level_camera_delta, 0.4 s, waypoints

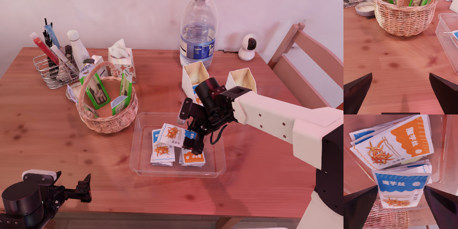R 51 597 351, -44 89 11, -29 -3 -96, 68. L -278 604 229, 12 57 82, 99 -6 -11, 88. Camera 696, 0 80 59, 100 0 0

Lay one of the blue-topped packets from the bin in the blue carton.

R503488504502500501482
